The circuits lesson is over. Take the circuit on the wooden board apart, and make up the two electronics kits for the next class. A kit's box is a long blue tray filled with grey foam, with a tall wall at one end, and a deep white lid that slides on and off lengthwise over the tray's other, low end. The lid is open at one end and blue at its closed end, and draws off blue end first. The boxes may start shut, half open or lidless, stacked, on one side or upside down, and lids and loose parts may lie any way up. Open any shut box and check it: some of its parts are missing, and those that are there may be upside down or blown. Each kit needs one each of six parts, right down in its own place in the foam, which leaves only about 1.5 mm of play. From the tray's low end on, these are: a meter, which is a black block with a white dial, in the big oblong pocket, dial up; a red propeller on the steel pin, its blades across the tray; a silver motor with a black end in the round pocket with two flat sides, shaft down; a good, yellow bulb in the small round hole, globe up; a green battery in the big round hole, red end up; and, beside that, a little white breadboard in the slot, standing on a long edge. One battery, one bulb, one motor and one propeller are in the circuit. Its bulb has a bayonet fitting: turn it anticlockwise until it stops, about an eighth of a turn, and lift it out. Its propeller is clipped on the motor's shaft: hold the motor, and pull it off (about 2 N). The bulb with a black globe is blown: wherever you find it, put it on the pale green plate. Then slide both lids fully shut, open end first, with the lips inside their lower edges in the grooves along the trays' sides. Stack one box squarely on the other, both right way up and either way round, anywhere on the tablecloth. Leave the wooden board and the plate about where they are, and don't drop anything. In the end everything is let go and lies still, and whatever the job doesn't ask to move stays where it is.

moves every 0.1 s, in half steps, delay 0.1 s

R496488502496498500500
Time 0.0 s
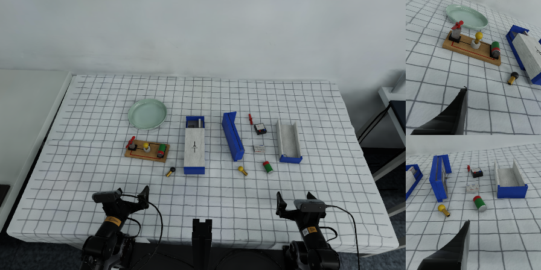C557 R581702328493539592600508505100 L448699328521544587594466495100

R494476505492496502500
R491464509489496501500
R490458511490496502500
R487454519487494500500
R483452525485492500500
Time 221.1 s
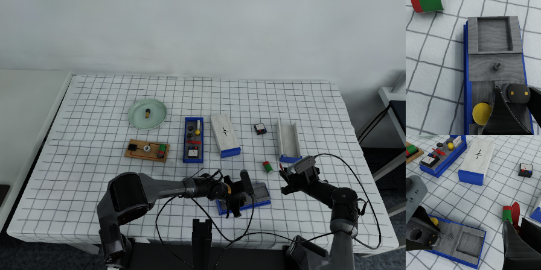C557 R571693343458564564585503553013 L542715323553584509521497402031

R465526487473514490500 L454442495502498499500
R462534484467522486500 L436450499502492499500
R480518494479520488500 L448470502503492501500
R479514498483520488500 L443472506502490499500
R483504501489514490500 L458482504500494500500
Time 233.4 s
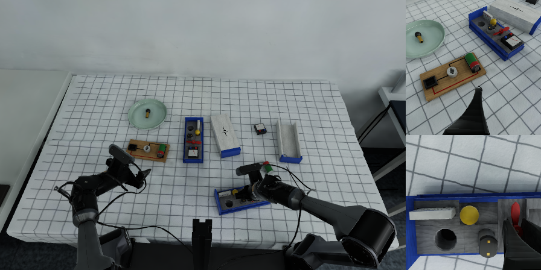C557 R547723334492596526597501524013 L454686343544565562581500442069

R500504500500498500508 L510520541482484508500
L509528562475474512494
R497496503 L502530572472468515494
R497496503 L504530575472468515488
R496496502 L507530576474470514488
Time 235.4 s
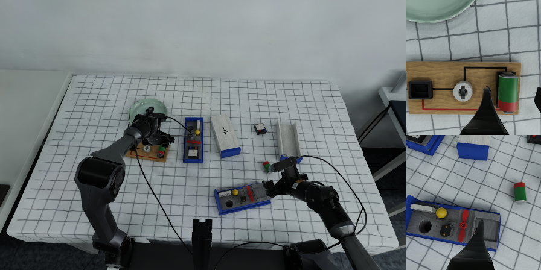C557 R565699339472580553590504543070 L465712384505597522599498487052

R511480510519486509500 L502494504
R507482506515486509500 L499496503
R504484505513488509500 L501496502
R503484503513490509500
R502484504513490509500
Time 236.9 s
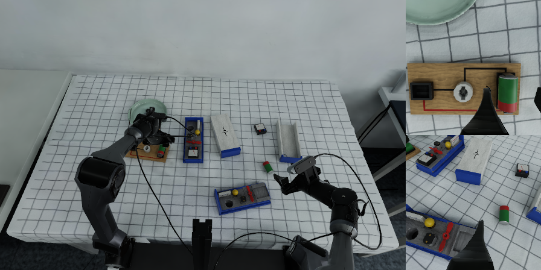C557 R571693343459564565585500553070 L465712384504597522599499486052

hold
hold
hold
L503512503504500498500
L508524503505502497500
L506524499
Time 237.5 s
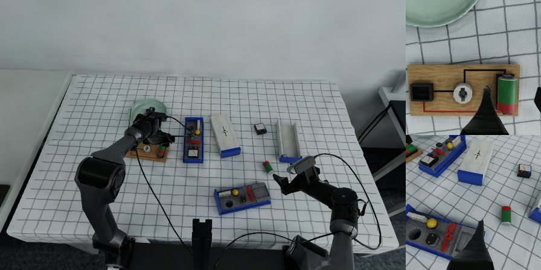C557 R571692343458564565585501553070 L465712385505597524599499486052

L504528498
L502532499
L502534499
L500536496
L498538496
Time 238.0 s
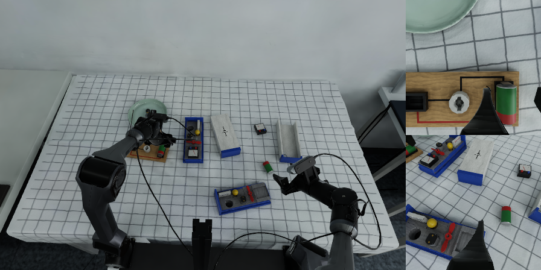C557 R571692343458564565585501553070 L466715386506596528599498485052

L498538496
L498538496
L497534495
L497526493
L497522493
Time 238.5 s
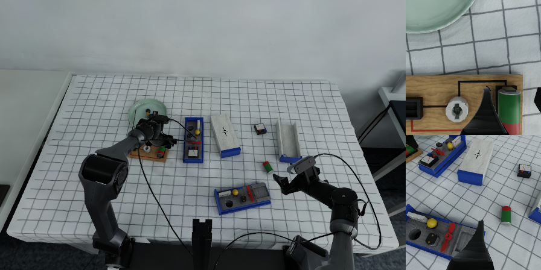C557 R571692343458564565585501553070 L466717387506596527599498485052

L496522491496498502494
L496520491496498502494
L496520491495500503488
L497516495495500503488
L498510496496500502488
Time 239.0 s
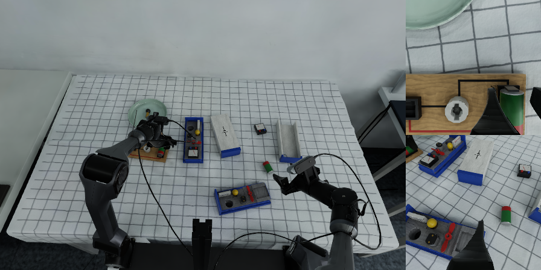C557 R571692343458564565585501553070 L466720386506596526599498486037

L498504496498500501488
L499500498500500500488
L499500498500500500488
L499500498500500500488
L499500498500500500494
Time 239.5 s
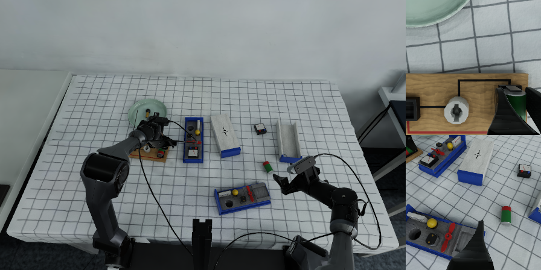C557 R571692343458564565585501553070 L466720386505596526599498486026

L499500498500500500494
L499500498500500500494
L499500498500500500504
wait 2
R517518494491508491500 L499486498
R534536489484514483500 L499472498
R557542485481524473500 L503452497
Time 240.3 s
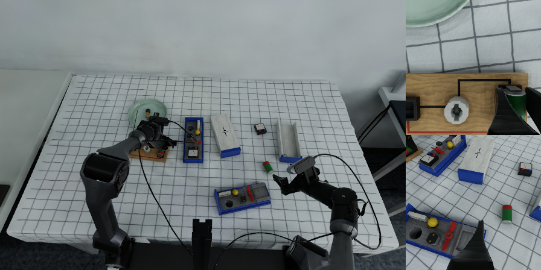C557 R572695342460567562586503552070 L466720386505596526599498486026

R571538483484530465500 L505434497499498498500
R580528483490532463500 L524426491492492493500
R584520486494534463500 L543424484487486486500
R581510489498532463494 L566434476482480480500
R578502493506530464494 L580440472480478476500
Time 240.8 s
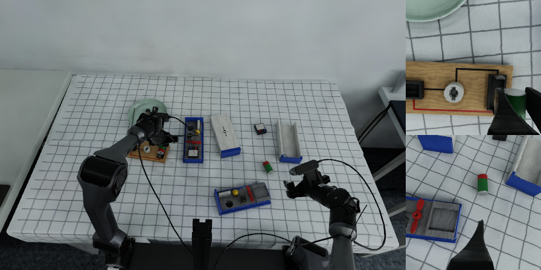C557 R587702339489580559594489533068 L470710383507598518600494492026

R562496496507522472488 L567454478485480478500
R556486503513520472488 L569464477484480479500
R558478506516518468488 L574468475481478478500
R548478509516516473493 L563474480484482481500
R542468516522512472500 L570480474482480480500
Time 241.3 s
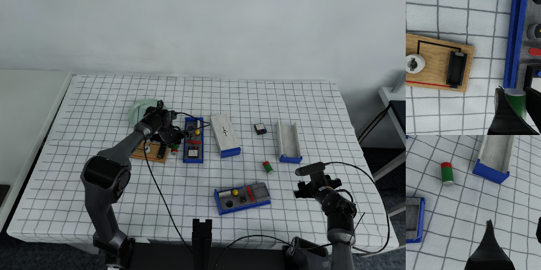C557 R598702339512578562593470519050 L483704378518598507598482508026

R535460523529508471500 L575482472479478479500
R525462521528504476500 L567484478483482482500
R509458529532498479500 L571484476482482480500
R494454536535490481500 L578486473478480477500
R490458531531490486500 L567486478482482480500
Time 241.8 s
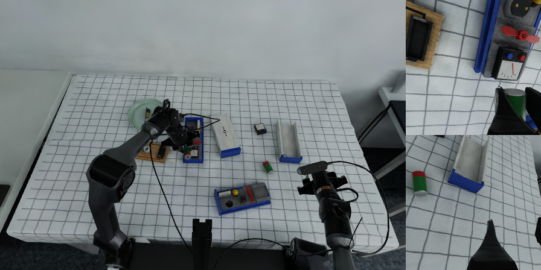C557 R603697344523565572589455511049 L495703373528596498593473524026

R473458532532482488500 L572486475479480479500
R455460536533476491500 L580486472478478477500
R459466530528478494500 L567486478482482480500
R446470527525474497500 L572486475482482480500
R432474525523470498500 L579486475480480476500
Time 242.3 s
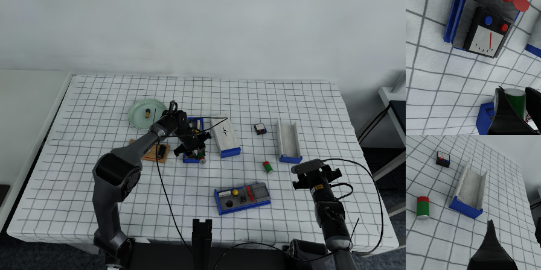C557 R596691350515551585585450515049 L506703368540591489586467540026

R440480519522474499500 L568486480484482479500
R434482515519470502500 L575486481483480477500
R424486511517466503500 L581488476480478476500
R435490508512470503500 L568492480483482482500
R432496505511468506500 L571492476480480481500
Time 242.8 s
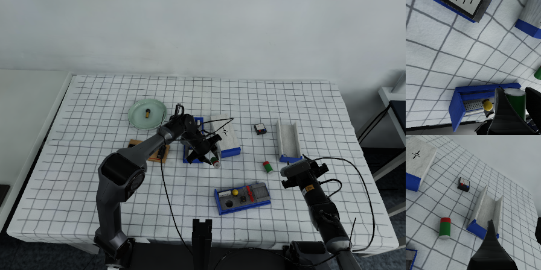C557 R581688353497542590582450527049 L519703362553584484575463555026

R421502501508464507500 L574492475478478477500
R429502500506468508500 L563492480482480480500
R424504493503466507500 L562490482482480480500
R415508488502462508500 L562488482482480480500
R426508488502466508500 L553488486484484483500
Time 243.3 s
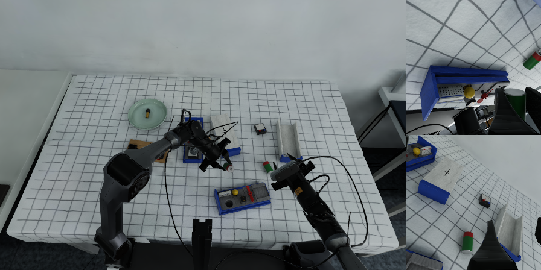C557 R569689353480540589579452539049 L528703358562576482564464568026

R422510483500466509500 L536490492491490489500
R415514478500462509500 L520490500495494494500
R426512479499468507500 L512490503497496495500
R430512477497468508500 L511492504
R434512476497470508500 L511492504
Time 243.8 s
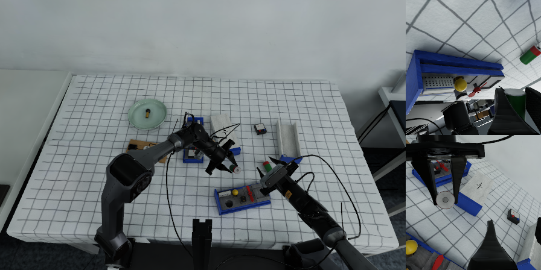C557 R554692350458541581570458558049 L532703356567572481559465573026

R435512475497470508500 L509492505
R446508479498476505500 L508492503
R456506481498480505500 L506494504
R461506483500482504500 L504494505
R467504486500484504500 L503496503
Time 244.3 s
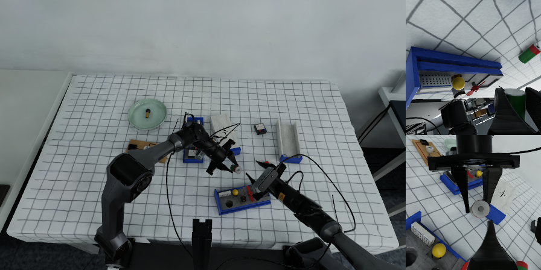C557 R544695346446542573563462568049 L533703356568571481558465574026

R470502487502486504500 L502496504
R474502486502488504500 L501496502
R474502488501488502500
R474502488501488502500
R477500489502490504500
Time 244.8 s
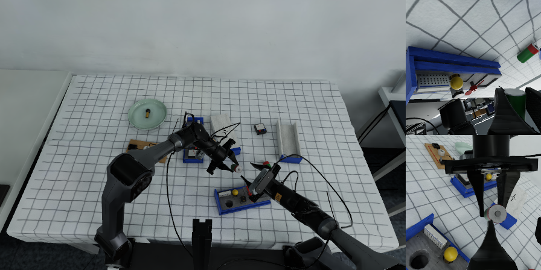C557 R540697344441543569559464573049 L533702357568571481557464574026

R482496491503492503500
R489492494503494503500
R491494495503494503500
R491494495503494503500
R490494493503494503500
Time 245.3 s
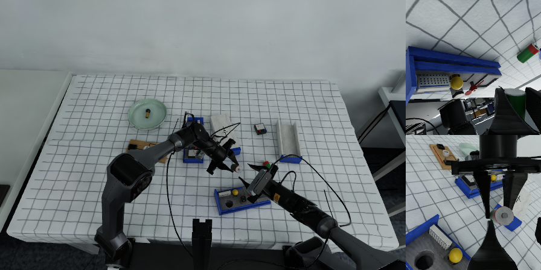C557 R538697344439542567557464574049 L533702357568571481557464574026

R494496496
R498500496
hold
hold
hold
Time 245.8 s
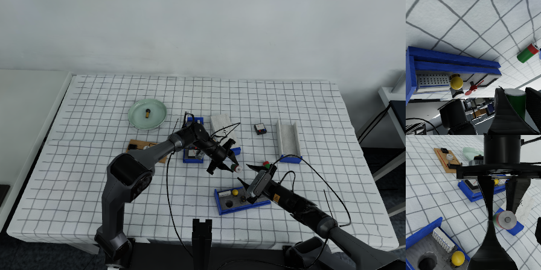C557 R537696343438541566556464575049 L533702357568571481557464574026

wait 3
R494508507
R490516516500504500500
R491512515
R491508515
R489508514
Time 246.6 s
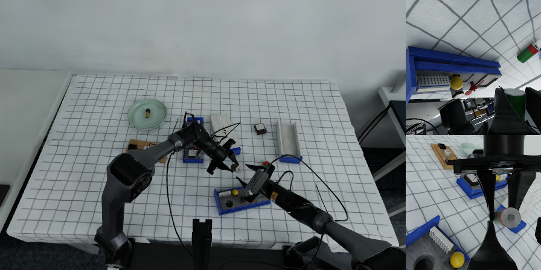C557 R537700345440543567557465574049 L533702357568571481557464574026

R485504516
R485500516
R485496516
R484494518
R484494518
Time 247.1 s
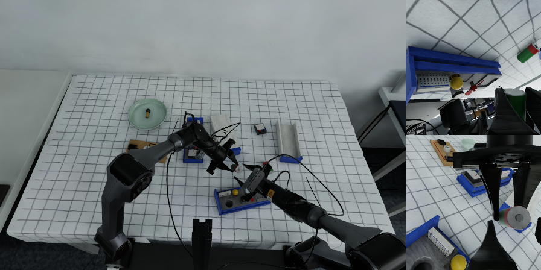C557 R535703347440544566557466575049 L533702357568571481557464574026

R487492515
R490488511
R493488508
R494488505504498500494
R494490505504498500494
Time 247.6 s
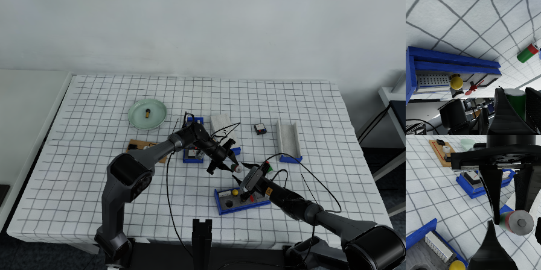C557 R534703348440544567557466574048 L533702357568571481557464574026

R494488505504500500488
R495490504503500501488
R497494503502500499488
R501498502500500500488
R500500500500500500488
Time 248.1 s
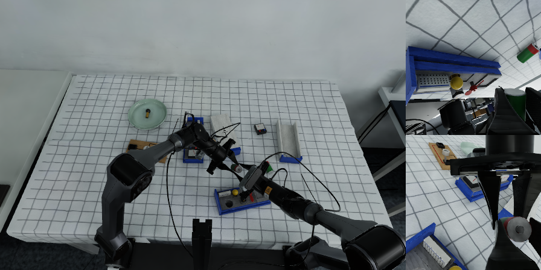C557 R533701349439542567557465574029 L533702357568571481557464574026

R500502500499500498488
R500502500499500498494
R502502499500500500494
R502502499500500500494
R502502499500500500504
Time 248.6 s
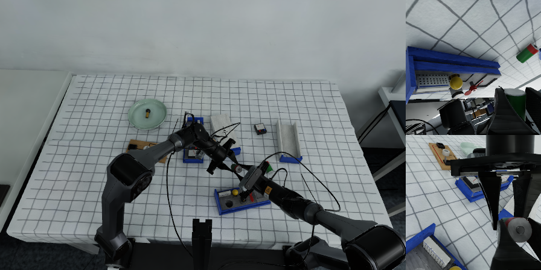C557 R533701349439542567557465574026 L533702357568571481557464574026

hold
hold
L500500500500500500514
L500500500500500500514
L500500500500500500508
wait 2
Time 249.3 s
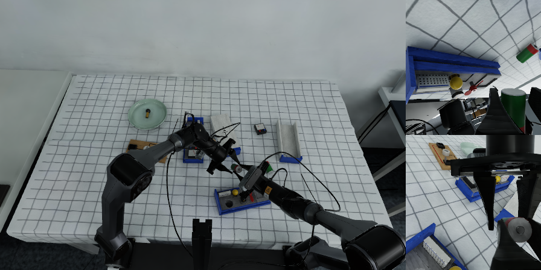C557 R533702349439543567557465574026 L533702357568571481557464574038

hold
R505492482493504490500 L488488503
R513486465484506479500 L478476506
R524476447476508472500 L461462507503502501500
R532470437471512470500 L448452511505504502500
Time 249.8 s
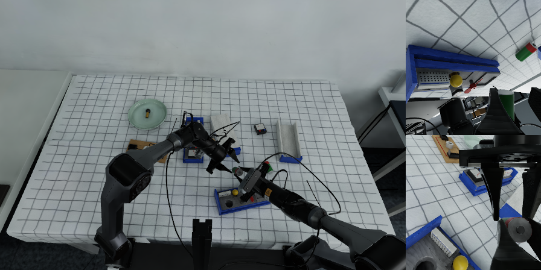C557 R535701344445553564554465576026 L531699357569570482557463574038

R532470437467510471500 L431456508517510508500
R531474437464508475500 L419462502526516512500
R518482452471504485500 L437480498523514511500
R509488456468502488500 L435492493524516513500
R503488459465500487500 L430498491529520515500
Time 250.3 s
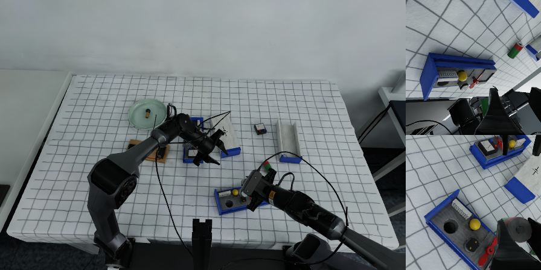C557 R540698333459574553553471580026 L520690359565575488562455564038

R492492459460496490500 L421498490534522517532
R485502463456494490500 L419498491537524518531
R475514470455488492500 L421502492539524517518
R472522478455488494500 L424504493539524517500
R466526485454484497500 L426506497541522516500
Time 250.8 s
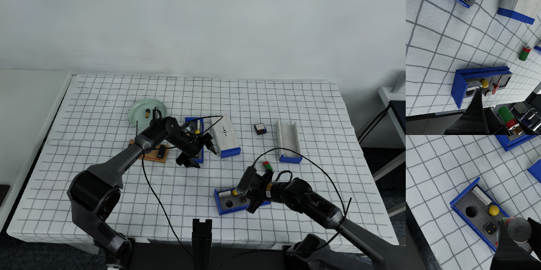C557 R538698327462587532549490587026 L507686356557582497574449544069

R463528491455482499500 L427506499541522516500
R458532495457480502500 L428506498541522516500
R455532499458478504500 L430506497541522518500
R459534497459476506500 L430508497541522518500
R462532493459476506500 L430508497541522518500
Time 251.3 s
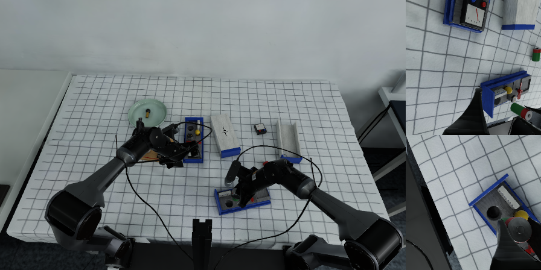C557 R530708326462593496537519591026 L493685353550586514585449515069

R473518490472482506500 L431508499541522516500
R484502490483490506500 L433506498541522516500
R493492490491494504500 L435508497541522518500
R497490493495498503500 L435508497541522518500
R497490493 L435508497541522518500
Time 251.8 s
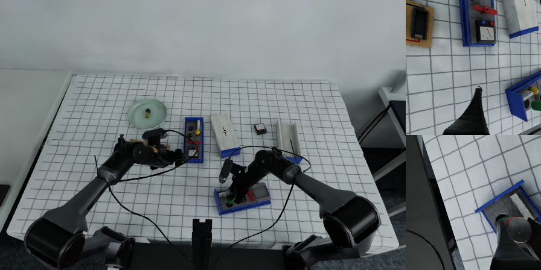C557 R527711325462591484530529591026 L481685349545584531589456488069

R497490493 L435506497541524518500
R497492493 L438506495541524516500
R498494496 L440506495540522515500
R499496498 L442506494540522515500
L442506494538522516500
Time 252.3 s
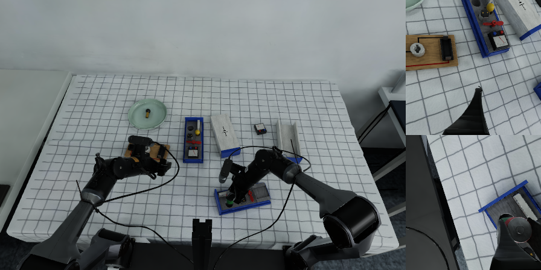C557 R527711324461590482530531590026 L469685347543578545589471466069

L463504495527516512500
L469504495525516511500
L471508489519514509500
L470510487519516509500
L482510489511512506500
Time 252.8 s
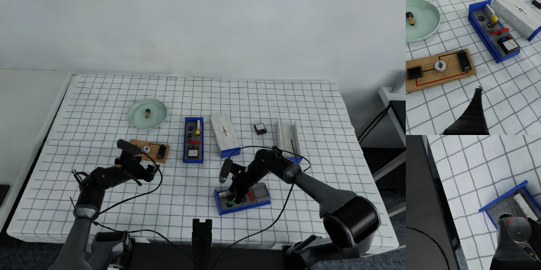C557 R527710324461590481530531590026 L460686345542571557587487452069

L489508490511512504500
L489508490508510503500
L487508491511510504500
L489508490510510502500
L489506490510510502500
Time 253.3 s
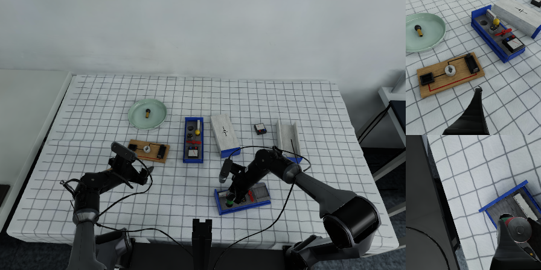C557 R527710324461590481530531590026 L455686344542566562584496446069

L491506491508510503500
L498506490505510502500
L503508492500506500500
L507510492
L507510492
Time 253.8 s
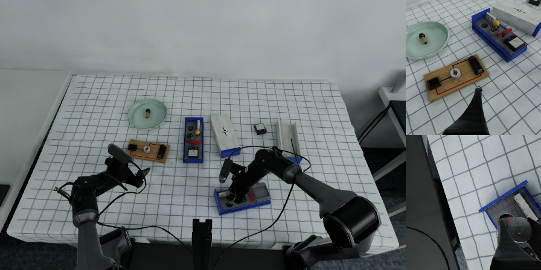C557 R527710324461590481530531590026 L453686344543564564582501443069

L506510493
L504510494
L505506496
L505504496
L504502498
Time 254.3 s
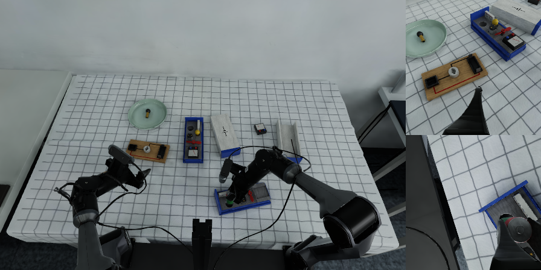C557 R527710324461590482530531590026 L454687343544564563582500443069

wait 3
R500506500501500502500
R500512500503500505500
R502516499503500505500
R504520498503500505500
R503522501503500505500
R503520501503500505500
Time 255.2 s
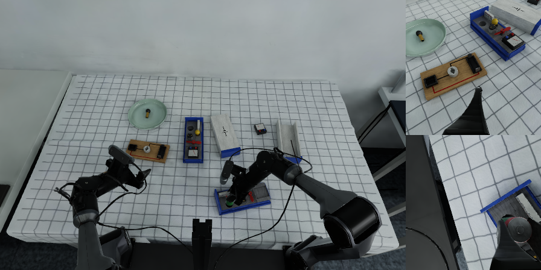C557 R526712324458589481529533590026 L454687343544564563582499443069

R503522501
R503524501
R503522501
R503524501
R504528500
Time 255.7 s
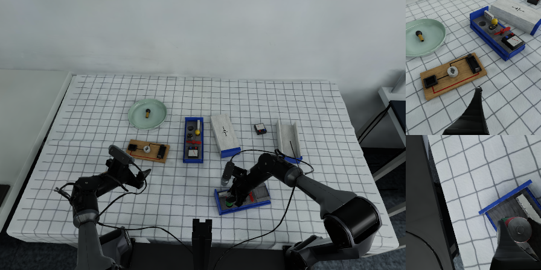C557 R526714324456588483528532591026 L454687343544564562582499443069

R503526503
R503520505
R502516508
R502514510
R502514508504500500500
